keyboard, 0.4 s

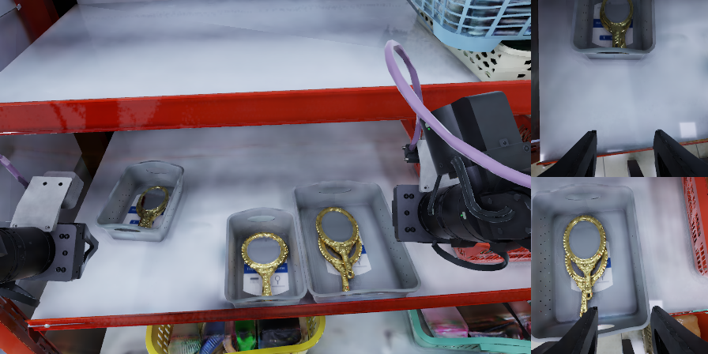R 197 367 326, 2 76 65, 100 0 -4, 34. L -275 396 305, 5 75 66, 100 0 -8, 36. Camera 567, -1 66 75, 100 2 0

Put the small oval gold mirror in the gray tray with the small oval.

esc
